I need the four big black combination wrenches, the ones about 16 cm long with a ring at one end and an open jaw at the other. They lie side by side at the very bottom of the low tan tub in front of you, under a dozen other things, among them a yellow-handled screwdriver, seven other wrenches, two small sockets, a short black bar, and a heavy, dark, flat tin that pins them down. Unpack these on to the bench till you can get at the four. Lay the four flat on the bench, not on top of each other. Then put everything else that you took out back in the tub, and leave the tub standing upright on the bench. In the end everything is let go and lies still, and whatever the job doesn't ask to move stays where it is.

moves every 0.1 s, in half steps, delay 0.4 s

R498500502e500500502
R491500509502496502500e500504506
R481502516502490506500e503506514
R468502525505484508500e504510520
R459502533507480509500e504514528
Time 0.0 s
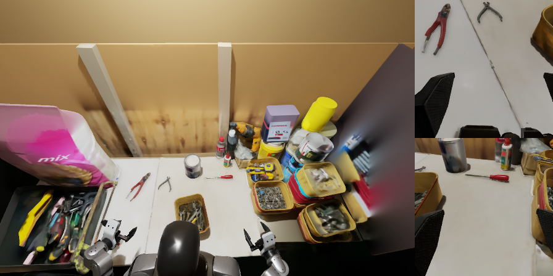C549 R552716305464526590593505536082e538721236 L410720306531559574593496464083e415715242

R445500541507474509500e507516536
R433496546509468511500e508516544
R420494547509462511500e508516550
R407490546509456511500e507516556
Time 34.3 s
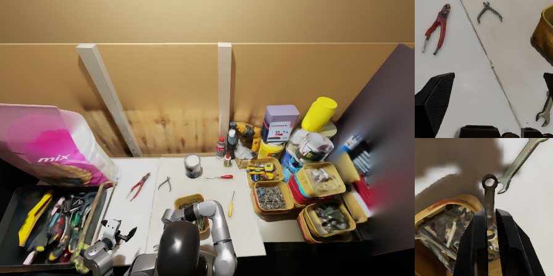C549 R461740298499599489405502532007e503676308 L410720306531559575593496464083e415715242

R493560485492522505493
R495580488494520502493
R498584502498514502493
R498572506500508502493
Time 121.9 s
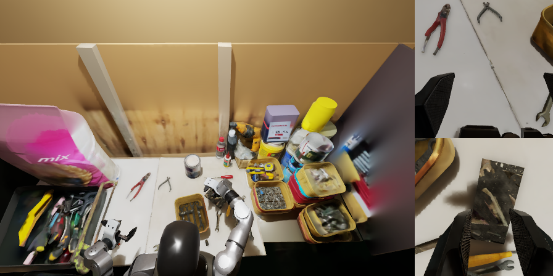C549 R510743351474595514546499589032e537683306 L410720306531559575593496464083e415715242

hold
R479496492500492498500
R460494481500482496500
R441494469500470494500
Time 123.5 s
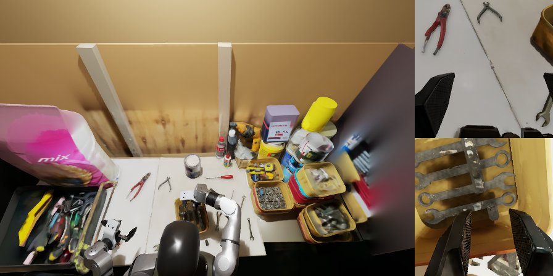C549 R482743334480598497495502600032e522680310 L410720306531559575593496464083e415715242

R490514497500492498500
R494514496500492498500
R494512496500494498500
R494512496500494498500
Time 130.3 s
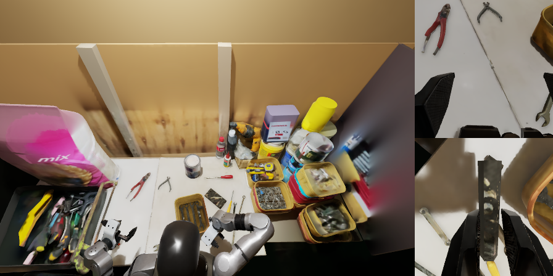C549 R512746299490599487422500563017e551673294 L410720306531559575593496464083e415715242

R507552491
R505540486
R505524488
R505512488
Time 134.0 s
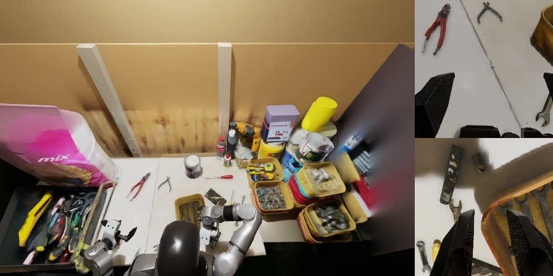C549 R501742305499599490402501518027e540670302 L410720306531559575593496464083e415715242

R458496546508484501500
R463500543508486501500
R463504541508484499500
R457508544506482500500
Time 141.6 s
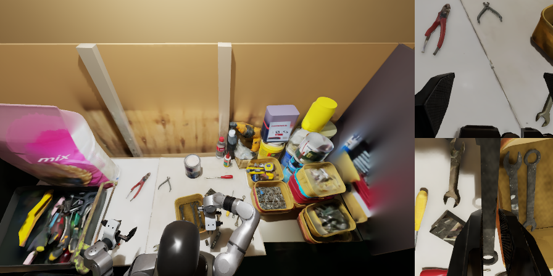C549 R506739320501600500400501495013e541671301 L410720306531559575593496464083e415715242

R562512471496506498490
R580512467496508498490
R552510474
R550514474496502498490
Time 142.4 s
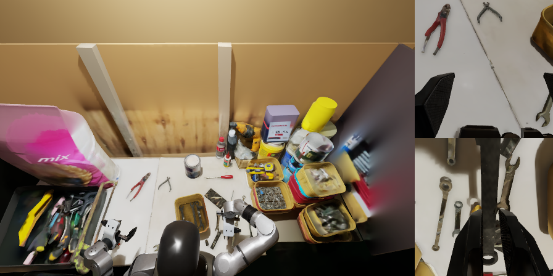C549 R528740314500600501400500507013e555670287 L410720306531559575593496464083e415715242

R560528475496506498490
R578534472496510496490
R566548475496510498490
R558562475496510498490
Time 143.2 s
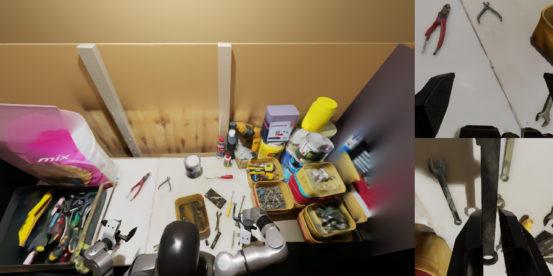C549 R550748308500600500402500520013e559673279 L410720306531559575593496464083e415715242

R507548491
R507540487
R509524489
R509512487
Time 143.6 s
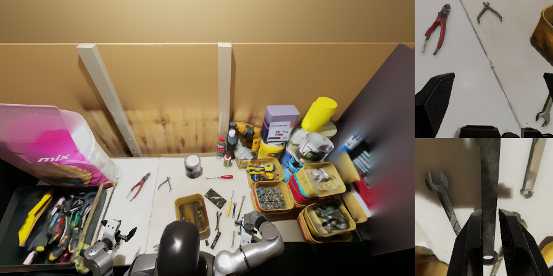C549 R551759308501600500402501521013e559677282 L410720306531559575593496464083e415715242

R507510483
R507510481496500498514
R507510481496500498509
R505508482496500498506
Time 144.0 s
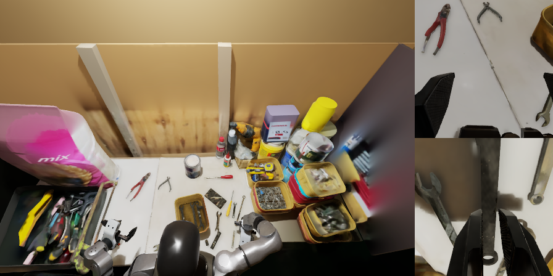C549 R551763308501600501402501521013e558679284 L410720306531559575593496464083e415715242

R503506486
R501504492
R502502494
R500472498
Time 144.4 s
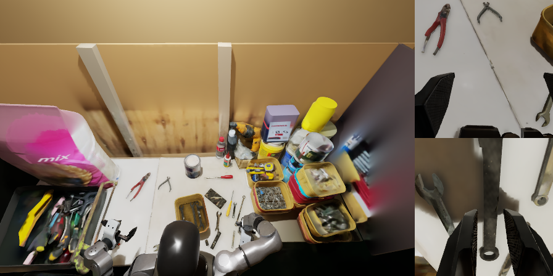C549 R552764308502600501402501522021e558679284 L410720306531559575593496464083e415715242

R498442500
R493408507492500503500
R483392509485498507500
R479394516473498510500
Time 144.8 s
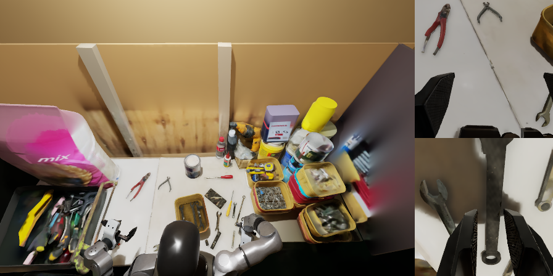C549 R553764307502600500402502522021e558679284 L410720306531559575593496464083e415715242

R483404517465502511500
R487440513475502508500
R494470504488504505500
R498492500
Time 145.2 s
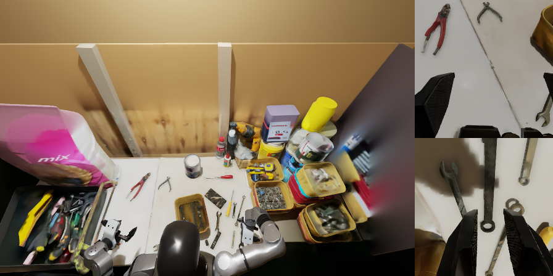C549 R552746309502600494402503520021e558673282 L410720306531559575593496464083e415715242

R494494504
R495494508
R495496508
R496498506
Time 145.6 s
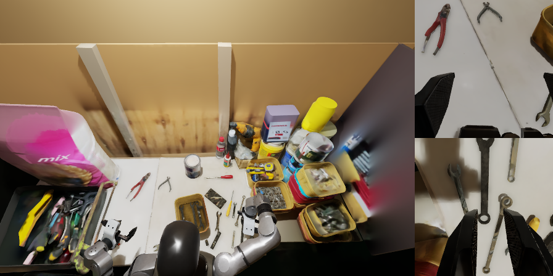C549 R551739310499598482402503520021e555671287 L410720306531559575593496464083e415715242

R496498504
R496498502
R496498502
hold
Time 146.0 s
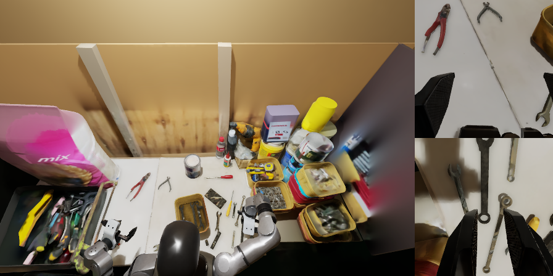C549 R551739310499598481402503521021e555671287 L410720306531559575593496464083e415715242

hold
hold
hold
L502500502e500500500
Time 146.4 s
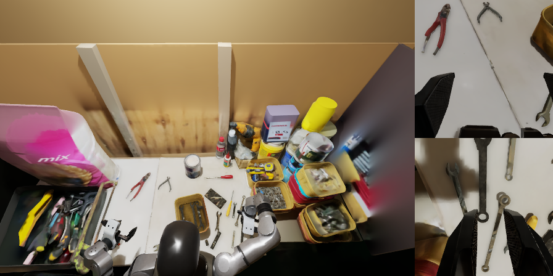C549 R550738311499598482402503521021e555671287 L410720306531559575593496464083e415715242

L506502505502504498500e500504504
L513504511504508494500e501506510
L522504518503512492500e499510516
L528506524505516488500e500512520
L536508527507520485500e500516526
L545508532509526483500e502518530
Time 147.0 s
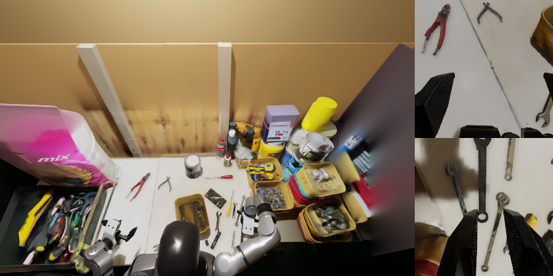C549 R550738310499598482402502521021e555671287 L411720307533558575593496463083e415715243

L553508536509530483500e503520536
L561506539509534481500e501520542
L570504543511536481500e504520546
L578502542513540481500e506520550
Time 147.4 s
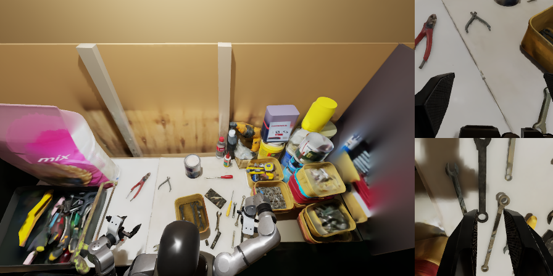C549 R550738310499598482402502521021e555671287 L415721311543553573589491455083e415717246

L588500541513544481500e509518555
L595496538513548481500e511516559
L605492536515552483500e511512565
L611488529515554485500e513508567
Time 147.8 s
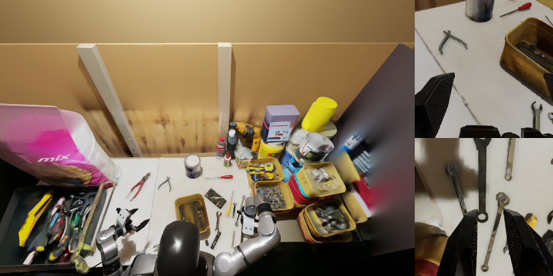C549 R550738310499598482402502521021e555671287 L426722319562542566577486437083e416721254

L616486523517558487500e516504569
L620484514517560491500e518500573
L621484506517560493500e522496574
L620484496518562497500e524490574
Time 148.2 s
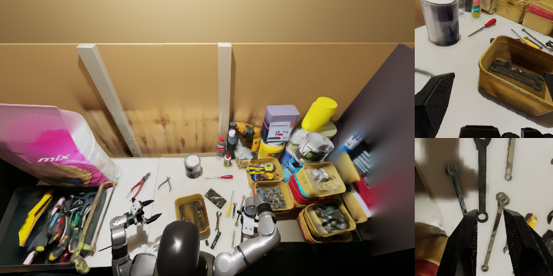C549 R550738311499598482402502521021e555671287 L444720328584528547552486415083e418723266

L619486488518562501500e524484574
L615490479518562505500e526478572
L610494471519560509500e528472570
L600500466521560510500e530468568
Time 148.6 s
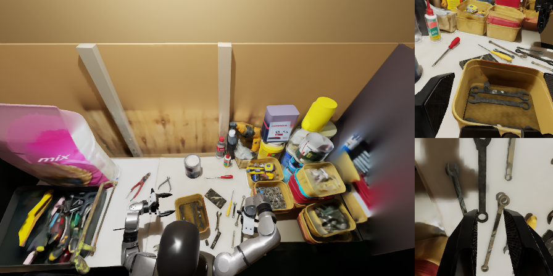C549 R550738311499598482402502521021e555671287 L462717331595521522524493403083e420723277

L591506463521558514500e531462566
L579512461524556518500e533458562
L567518462524554524500e533452558
L553524466526550526500e534448553
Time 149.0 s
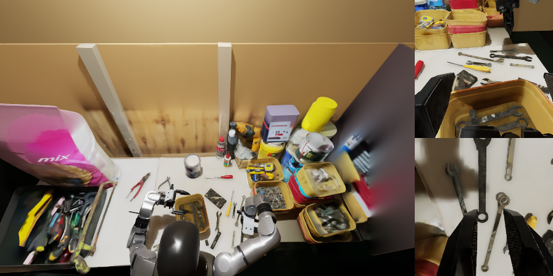C549 R550738311499598482402502521021e555671287 L482716329596525490489505401083e425719290

L540528471526546528500e534446547
L528530478527542530500e533444541
L517530487527540532500e533440537
L504530498529536534500e533440533
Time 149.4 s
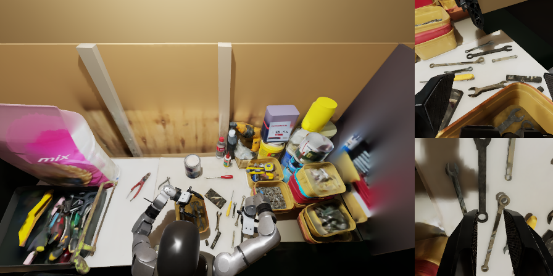C549 R550738311499598482402502521021e555671287 L497719323582543462453514413083e431710301

L495528506529532534500e530440528
L485522515529528532500e528442522
L480516524529524532500e528442518
L474510530529522532500e525444512
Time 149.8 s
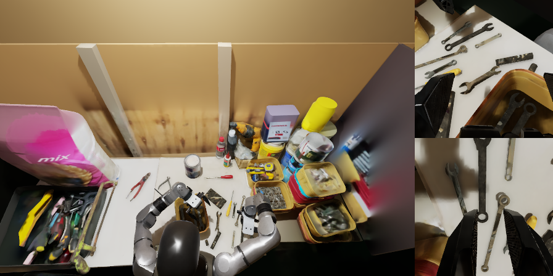C549 R550738311499598482402502521021e555671287 L500726320561565454431515429083e436701308

L471504534529518530500e525446510
L467498539528514528500e521448506
L467492543528512526500e518450503
L470486545526510524500e518454501
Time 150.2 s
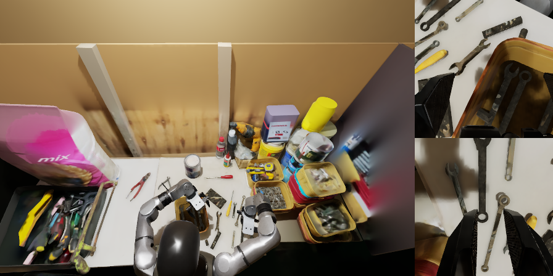C549 R550738311499598482402502521021e555671287 L496730323541581458419510442083e440693311

L471482542524508522500e518458501
L475478538522506518500e514464499
L477476536519504514500e512466497
L484476529517504511500e510472497
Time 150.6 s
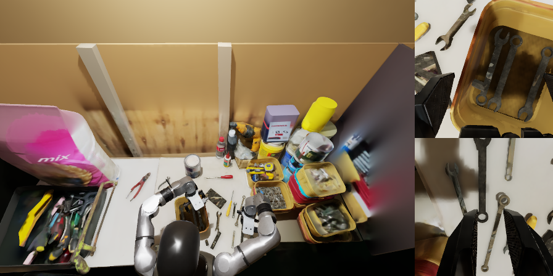C549 R550738311499598482402502521021e555671287 L489732330520593470413503451083e443684312

L490476525515504509500e510476497
L497478518510502505500e508482497
L503480514510500501500e506486498
L505482512508500499500
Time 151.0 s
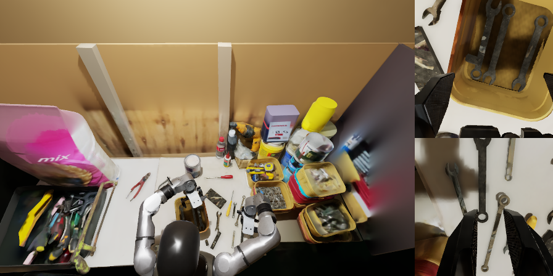C549 R550738311499598482402502521021e555671287 L484731334509597478411498454083e445680312

L507482509506502500500
L509480511506500498500
L509480511506500498500
L506486505
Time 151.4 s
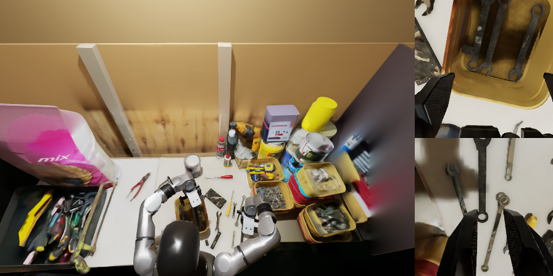C549 R550738311499598482402502521021e555671287 L483730336505598481411496455083e446678312

L504492504
L504496502
L502496500
hold
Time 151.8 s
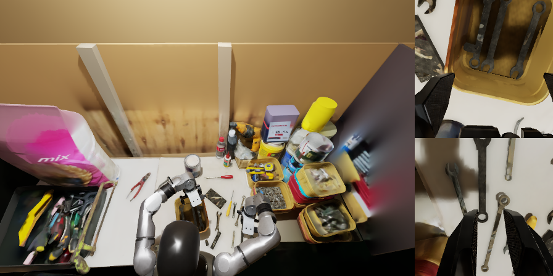C549 R550738311499598482402502521021e555671287 L483729337505598483411497455083e446678312

hold
hold
hold
L500512498500504500460
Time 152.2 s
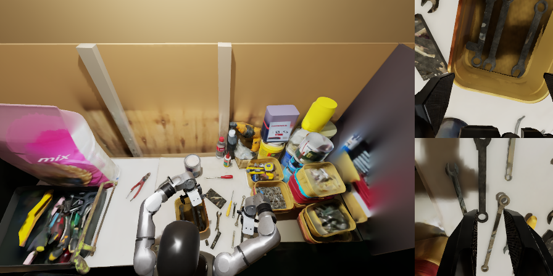C549 R550738311499598482402502521021e555671287 L484728337506598483411498455083e446677312

L502524494500506500460
L499534492500510500460
L497540490500512502475
L497540490500512502488
L497532492500508502500e508498499
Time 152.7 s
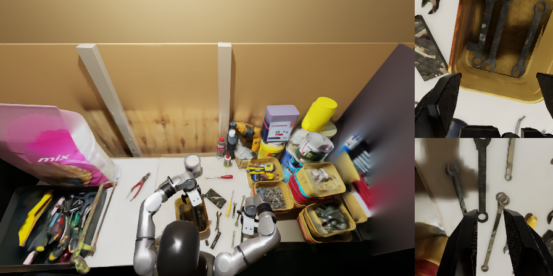C549 R550738311499598482402502521021e555671287 L484728337507598483410498456050e446678312

L497532492500508502500e510498499
L499534490500508502500
L499538490500510502500
L497540490500512502500
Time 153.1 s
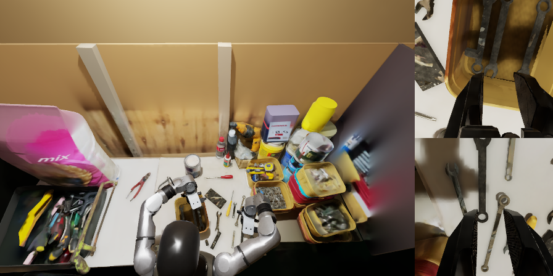C549 R550738311499598482402502521021e555671287 L484734336506598484408499461026e446680312

L495540490500512502500
L495540492500510502500
L496538494500510504500
L496538494500508504500
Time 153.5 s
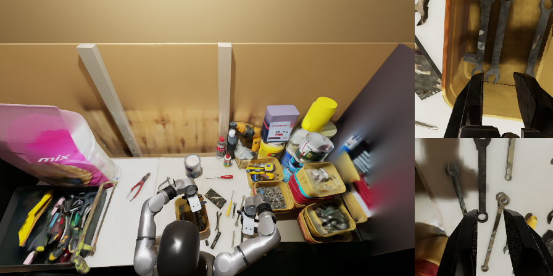C549 R550738311499598482402502521021e555671287 L485738334505598483406499465026e447680312

L496538494500508502500
L494538495500508502500
L496538494500508502500
L496538494502508502500
